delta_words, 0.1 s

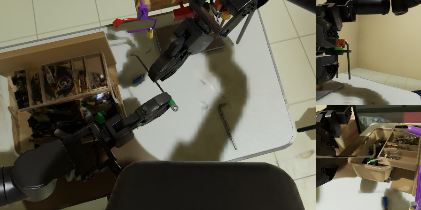R -1 572 212, -61 65 -46, 56 76 32, 4. L 20 576 147, 82 8 56, -3 99 -10, 15. Camera 780, 0 97 23, 100 0 0

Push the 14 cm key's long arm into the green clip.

R right 3 near 7 ccw 1 close 4 L close 15
